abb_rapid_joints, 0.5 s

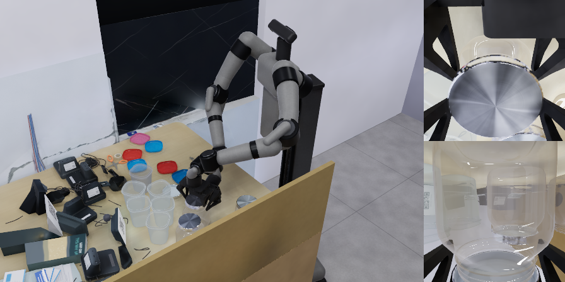R joints -35 -4 -92 -63 -126 13 -35, 440 239 97, 74 57 -36, -61 79 0, 84. L joints -40 53 -45 -88 -34 -33 -72, 457 252 134, -3 -2 -100, -60 80 0, 84. Camera 846 1494 1302, -29 -77 -56, -94 35 0
T_ROB_R: MoveAbsJ [-35.2,-4.3,-91.7,-62.9,-126.0,13.4,-35.3], vmax, fine, tool0;
T_ROB_R: g_MoveTo 83.5;
T_ROB_L: MoveAbsJ [-40.3,53.1,-45.1,-87.8,-34.3,-33.0,-72.0], vmax, fine, tool0;
T_ROB_L: g_MoveTo 84.3;

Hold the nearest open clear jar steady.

T_ROB_R: MoveAbsJ [-35.2,-4.2,-91.7,-62.9,-125.9,13.3,-35.4], vmax, fine, tool0;
T_ROB_R: g_MoveTo 80.4;
T_ROB_L: MoveAbsJ [-40.2,52.8,-44.9,-87.1,-34.3,-33.3,-71.7], vmax, fine, tool0;
T_ROB_L: g_MoveTo 73.5;
